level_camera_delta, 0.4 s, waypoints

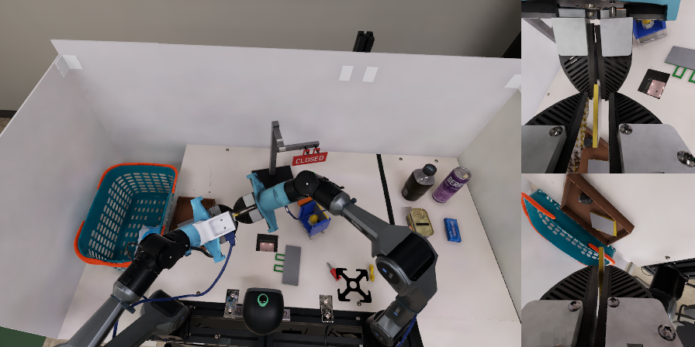R -54 767 395, -75 66 4, 38 48 -79, 5. L -75 743 367, 52 60 61, 38 47 -79, 20. Camera 952, 1 82 57, 100 -1 0

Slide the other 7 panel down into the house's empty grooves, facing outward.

R511491503510494497495 L498499499500499500501
